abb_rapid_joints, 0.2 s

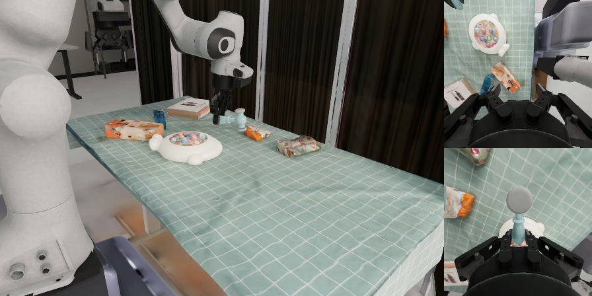R joints 10 24 10 -111 5 133 33, 574 -27 138, -6 11 -99, -89 -47 0, 29. L joints 1 -41 -1 -154 0 112 44, 326 251 314, 0 1 -100, -100 -2 0, 85. Camera -32 -860 474, 55 74 -40, 80 -60 0
T_ROB_R: MoveAbsJ [10.1,23.8,9.7,-111.1,4.7,133.5,33.0], vmax, fine, tool0;
T_ROB_R: g_MoveTo 29.4;
T_ROB_L: MoveAbsJ [0.9,-41.2,-0.8,-153.9,0.2,112.3,43.9], vmax, fine, tool0;
T_ROB_L: g_MoveTo 84.9;

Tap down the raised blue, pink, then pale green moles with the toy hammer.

T_ROB_R: MoveAbsJ [8.6,23.9,8.3,-110.7,3.5,133.0,31.1], vmax, fine, tool0;
T_ROB_R: g_MoveTo 0.2;
